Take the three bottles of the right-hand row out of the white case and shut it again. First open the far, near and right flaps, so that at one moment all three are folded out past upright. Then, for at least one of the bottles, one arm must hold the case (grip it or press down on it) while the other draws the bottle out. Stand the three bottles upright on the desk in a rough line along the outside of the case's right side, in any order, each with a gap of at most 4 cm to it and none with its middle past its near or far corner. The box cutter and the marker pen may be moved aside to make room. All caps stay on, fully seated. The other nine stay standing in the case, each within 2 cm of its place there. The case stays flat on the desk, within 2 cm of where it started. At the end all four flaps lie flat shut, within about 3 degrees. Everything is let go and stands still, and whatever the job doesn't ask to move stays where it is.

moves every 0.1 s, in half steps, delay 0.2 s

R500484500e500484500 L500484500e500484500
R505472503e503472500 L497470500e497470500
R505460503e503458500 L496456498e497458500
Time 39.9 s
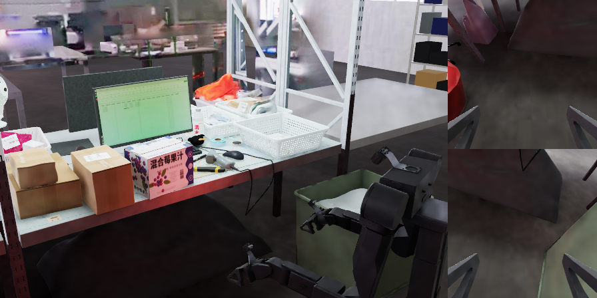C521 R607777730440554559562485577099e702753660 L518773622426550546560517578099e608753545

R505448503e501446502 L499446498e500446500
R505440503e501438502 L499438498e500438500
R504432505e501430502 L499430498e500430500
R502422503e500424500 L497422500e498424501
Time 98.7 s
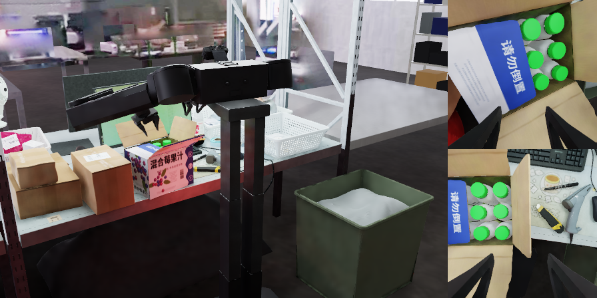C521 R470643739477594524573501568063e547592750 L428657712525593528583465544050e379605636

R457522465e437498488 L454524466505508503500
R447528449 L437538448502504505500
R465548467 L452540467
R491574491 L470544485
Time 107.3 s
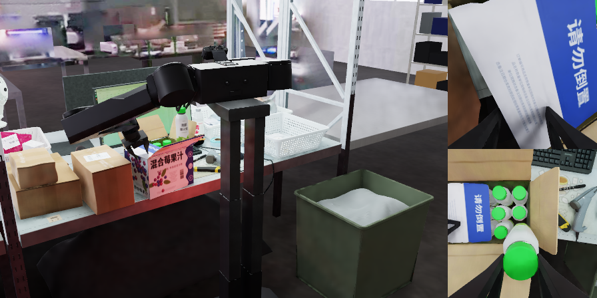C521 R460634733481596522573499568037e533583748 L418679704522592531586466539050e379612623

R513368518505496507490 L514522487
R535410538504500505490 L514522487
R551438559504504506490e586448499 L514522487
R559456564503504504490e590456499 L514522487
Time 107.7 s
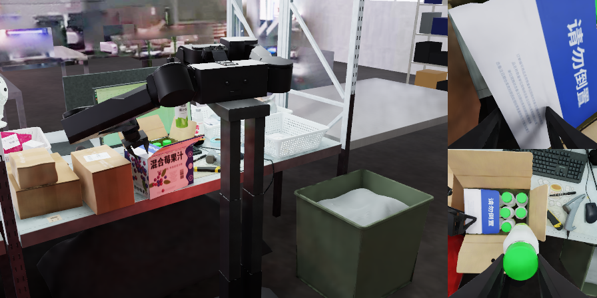C521 R460612734479595523570499572037e536563747 L418679704522592531586466539050e379612623

R559462566507504504490 L514522487
R557472565506504505490 L514522487
R560484562 L514522487
R541486543503504504490e555470490 L514522487
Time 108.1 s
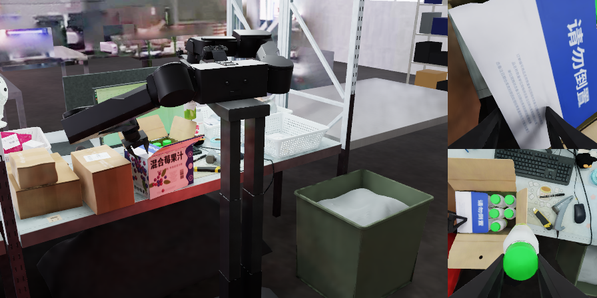C521 R470607744478595522570499571037e550557747 L418679704522592532586466539050e379612623

R539498542e550474490 L514522487
R546500546507500499490 L514522487
R553506559507504504490 L514522487
R538534540504508502490 L514522487
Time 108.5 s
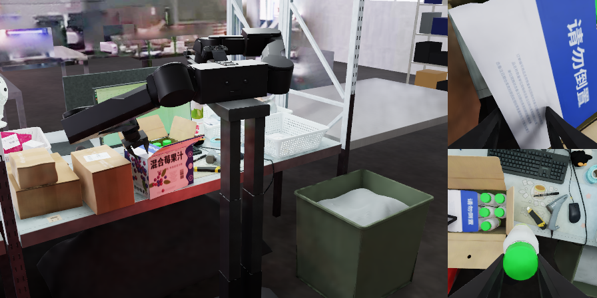C521 R477608751478595521569500572037e560556747 L418679704522592532586466539050e379612623

R512556513 L514522487
R497562492 L514522487
R473530468 L514522487
R452498449504494502490 L514522487
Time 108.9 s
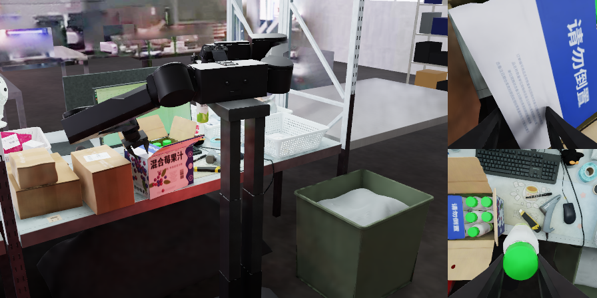C521 R483618758478595523573500568037e565561748 L418679704522592532586466539050e379612623

R432480432507488504490 L514520487
R435480429504488505490 L514520487
R441482434503490504490 L514522487
R442480437501492503490 L514522487
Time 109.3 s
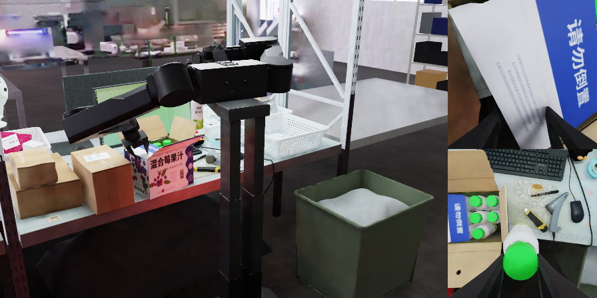C521 R475622751479595524574499567037e555564749 L418679704522592532586466539050e379612623

R461482453501492503490 L514522487
R506500480503494504490 L514522487
R549518505 L514522487
R572534512 L514522487
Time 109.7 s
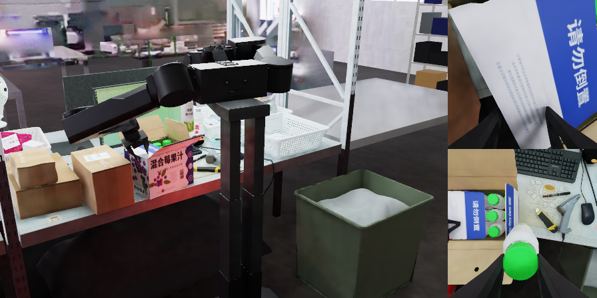C521 R466621742478595524571499570037e545565749 L418679704522592532586466539050e379612623

R550518508 L514522487
R534524499 L514522487
R528532498504494505490 L514522487
R540552500 L514522487
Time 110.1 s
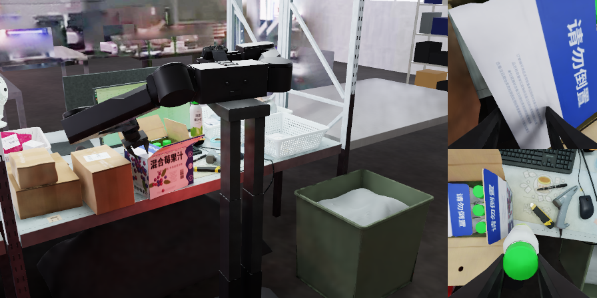C521 R475628744479595523573500568037e553570750 L418679704522592532586466539050e379612623

R534562499 L514522487
R513560496 L514522487
R500558491 L514522487
R499532493 L514520487
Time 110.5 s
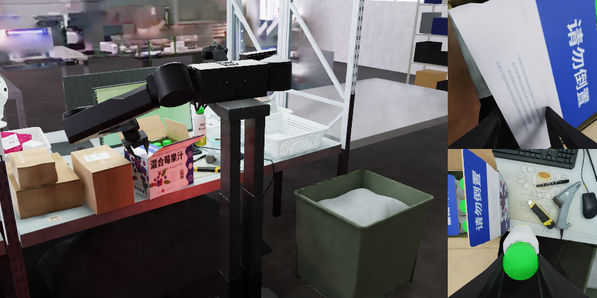C521 R480641744478595523573500569037e557579751 L418679704522592532586466539050e379612623

R497534496 L514522487
R490540502505498503490 L514522487
R494562499 L514522487
R495540493e496540498 L514522487
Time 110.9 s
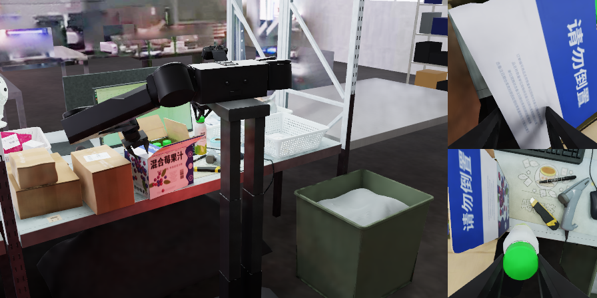C521 R480651743477594524572500570037e557587751 L418679704522592532586466539050e379612623

R495534497e500538496 L514522487
R487538503504498506490 L514522487
R487546503 L514522487
R492550498 L514522487
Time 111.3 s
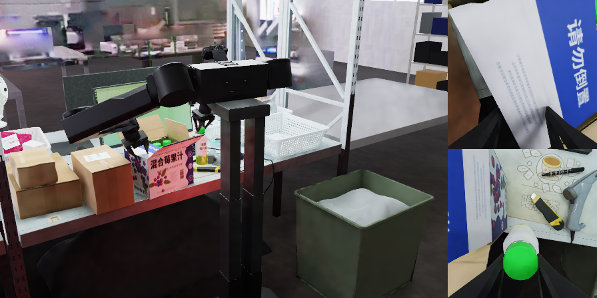C521 R480663742478595523571499570037e556597750 L418679704522592532586466539050e379612623

R490542502 L514522487
R489522503 L514522487
R491516504 L514522485
R489514503 L514522487
